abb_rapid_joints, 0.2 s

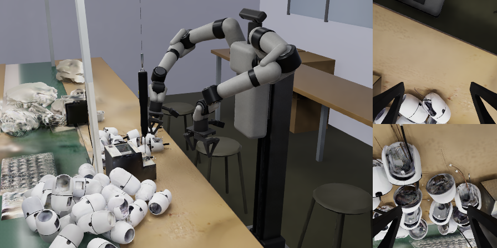R joints -61 53 -76 -105 -50 -25 -54, 411 -142 138, 20 1 -98, 17 99 4, 89. L joints -60 77 -72 -114 -34 -36 -60, 326 243 173, -4 0 -100, -35 94 1, 89. Camera 930 1692 857, -33 -88 -34, -94 35 0
T_ROB_R: MoveAbsJ [-60.8,53.1,-76.2,-105.3,-49.6,-24.9,-54.2], vmax, fine, tool0;
T_ROB_R: g_MoveTo 89.2;
T_ROB_L: MoveAbsJ [-59.5,76.7,-72.2,-114.2,-34.1,-35.5,-59.7], vmax, fine, tool0;
T_ROB_L: g_MoveTo 89.2;

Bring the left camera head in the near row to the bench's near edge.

T_ROB_R: MoveAbsJ [-60.4,50.8,-75.2,-102.0,-54.2,-30.5,-50.8], vmax, fine, tool0;
T_ROB_L: MoveAbsJ [-58.9,75.5,-70.6,-111.8,-37.7,-41.8,-57.1], vmax, fine, tool0;
T_ROB_L: g_MoveTo 89.0;
